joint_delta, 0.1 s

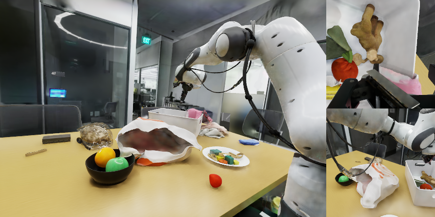R joints -15 29 -25 -86 21 150 103, 686 -479 265, 49 -34 -80, 34 -77 54, 74. Camera 94 477 339, 62 -77 -13, -77 -63 8

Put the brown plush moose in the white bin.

R498507500507501500500500
